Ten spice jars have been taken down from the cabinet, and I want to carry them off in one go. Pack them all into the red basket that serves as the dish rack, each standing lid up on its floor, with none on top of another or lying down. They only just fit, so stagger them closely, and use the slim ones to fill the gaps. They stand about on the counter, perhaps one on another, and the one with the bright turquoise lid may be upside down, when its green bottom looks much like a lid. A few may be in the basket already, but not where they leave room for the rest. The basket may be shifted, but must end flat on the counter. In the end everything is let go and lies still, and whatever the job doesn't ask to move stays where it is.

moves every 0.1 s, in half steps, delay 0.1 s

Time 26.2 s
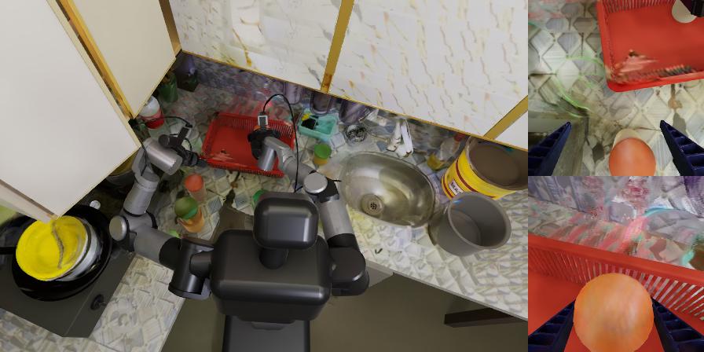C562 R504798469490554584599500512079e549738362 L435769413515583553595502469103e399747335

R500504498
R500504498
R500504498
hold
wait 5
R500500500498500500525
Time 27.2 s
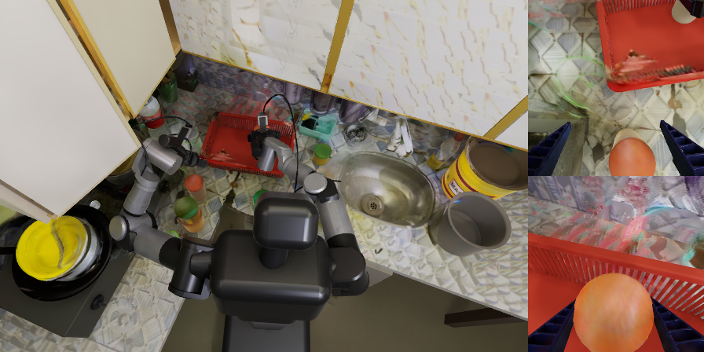C562 R504798469490554584599500512079e549738361 L435769413515583553595502469103e399747335

R500500500498500500525
R498498500500502502520
R494498498
R494488498
R496476496
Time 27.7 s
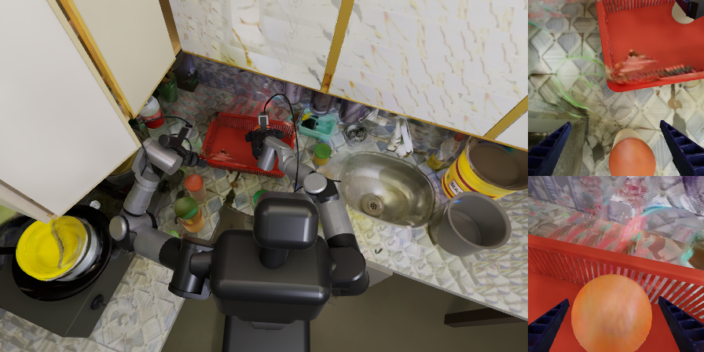C562 R504798469490554584599500512102e549738362 L435769413515583553595502469103e399747335

R498468498498498502500
R498470498
R496470498
R496478498
R498482490494494508500
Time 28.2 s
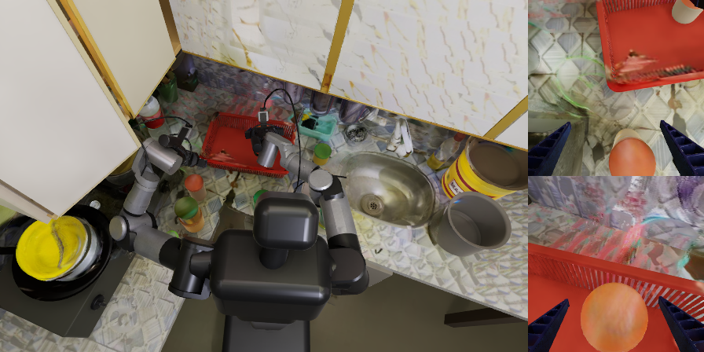C562 R504790469489555583599501513102e554733363 L435769413515583553595502469103e399747335

R499482480489490517500
R499480478487490521500
R493490484493492512500
R499488486495492512500
R501486480491490518500
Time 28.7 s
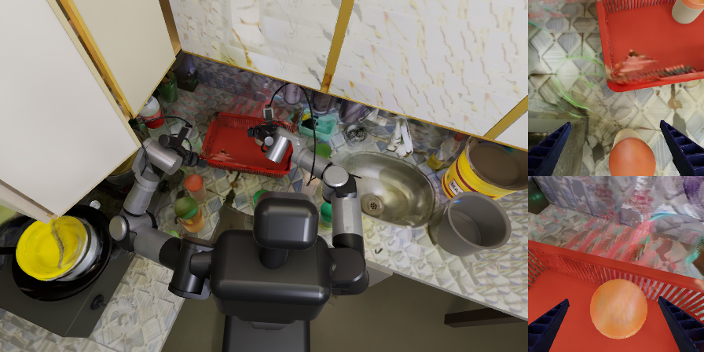C562 R503786465475559577597515520102e565730364 L435769413515583553595502469103e399747335

R507480482491490520500
R499488486495492514500
R499486486497492512500
R499482480497488516500
R505478480497488518500
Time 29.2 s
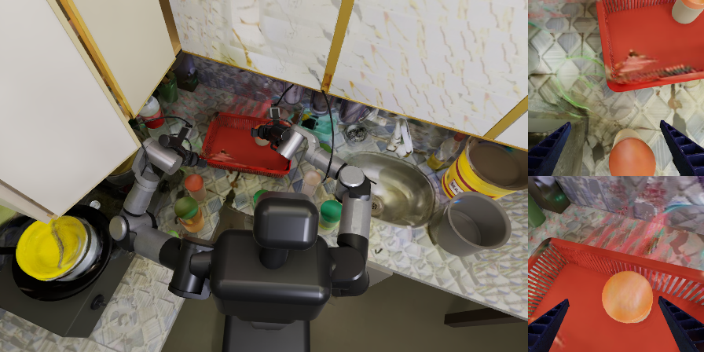C562 R505782461459557571591530528102e576729364 L435769413515583553595502469103e399747335

R503484482497488514500
R499486486498490510500
R499488488498494510500
R498494492500496506500
hold
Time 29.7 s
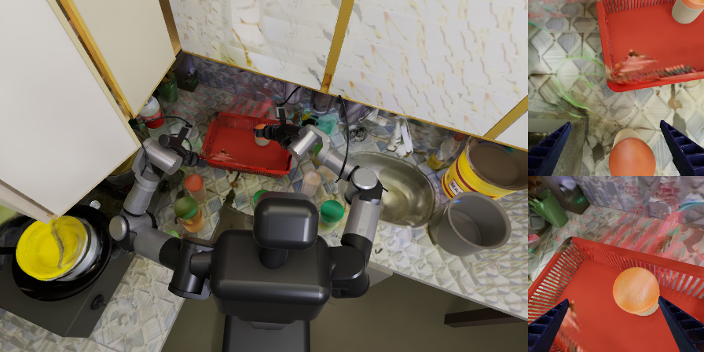C562 R505779457449554567586538534102e584730362 L435769413515583553595502469103e399747335

hold
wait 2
R502500498e502502500
R504506490496498502500e508506498
R509512480492498504500e518514493
R515516469488496505500e525524489
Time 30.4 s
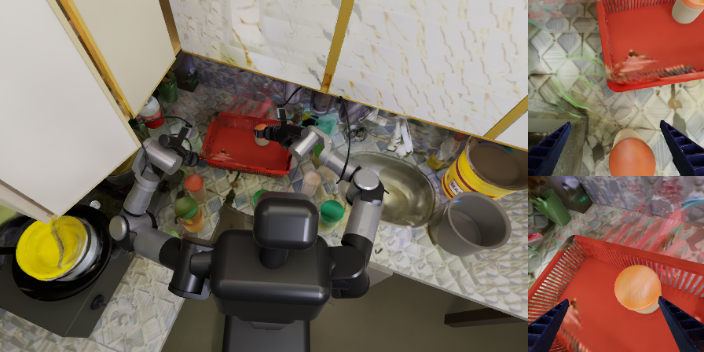C562 R506779455447555565585540535102e587732361 L435769413515583553595502469103e399747335

R520516459486494507500e535530482
R526512453486492509500e543536476
R533508444488488509500e551540469
R539500440491488510500e554540461
R549492436492486510500e558540455
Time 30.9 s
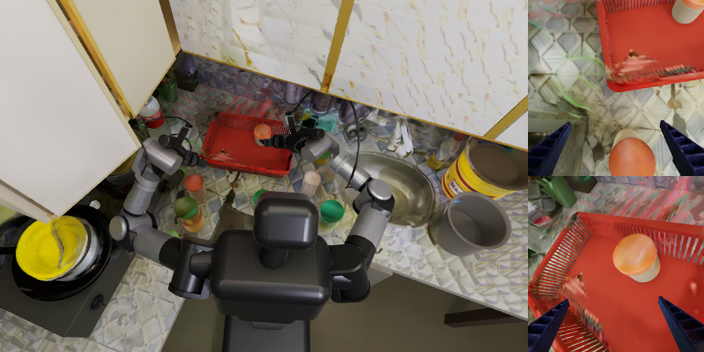C562 R513782444439557555579548538102e596739355 L435769413515583553595502469103e399747335

R559484429496482508500e559540447
R568476427502482506500e561536439
R574470422506480504500e563532431
R580466416510478502500e560526425
R584466412514478497500e558520421
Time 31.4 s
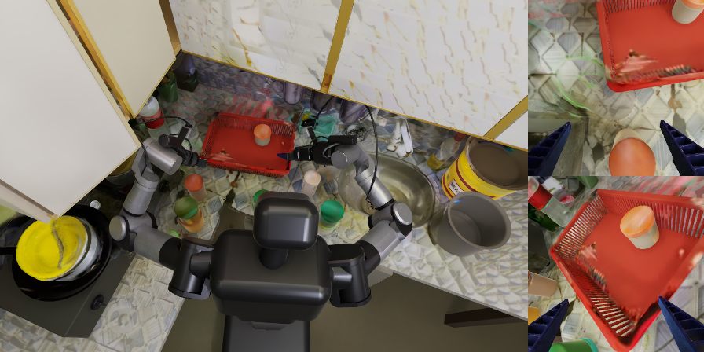C562 R530777424428554544569550552102e612748340 L435769413515583553595502469103e399747335

R583468404518476491500e554512417
R579470398521474487500e550502417
R573474394521472483500e544494418
R567480391519470477500e536488424
R559484393519468475500e533482428
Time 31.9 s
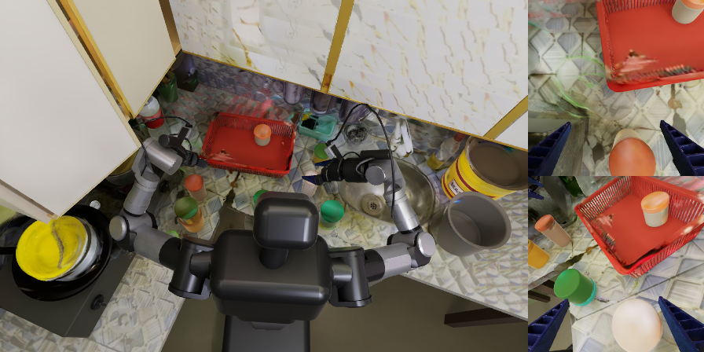C562 R552769395425557533556528578102e625749317 L435769413515583553595502469103e399747335

R549490395519468475500e527478433
R543496400515468473500e523476439
R535498406511470473500e518472449
R530500416509472476500e514474455
R524504427507474480500e510476461
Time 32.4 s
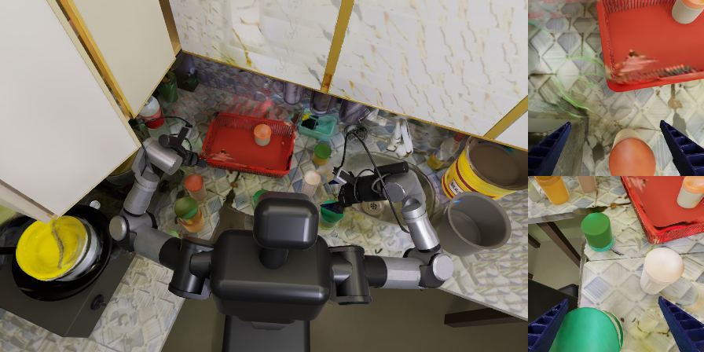C562 R562767372431569522537507593102e631743304 L435769413515583553595502469103e399747335

R519504441505478484500e507480470
R514504457503484488500e505486482
R507502476502492492500e502492490
R504500490e502496498
R500500496
